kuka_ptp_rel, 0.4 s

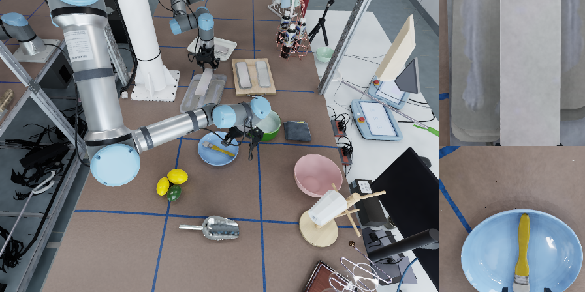R joints 60 -81 99 -101 148 49, 428 -478 120, -38 18 -91, -43 -90 0, 40. L joints -19 -129 -102 -85 -102 23, 306 62 71, 0 -1 -100, -98 18 0, 57. Camera 431 -1119 1007, -3 56 -83, 100 5 0

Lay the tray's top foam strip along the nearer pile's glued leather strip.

R: GRIP(39.7)
L: PTP_REL {A1 1.63, A2 -1.19, A3 0.32, A4 0.73, A5 1.08, A6 -1.18}
L: GRIP(53.7)
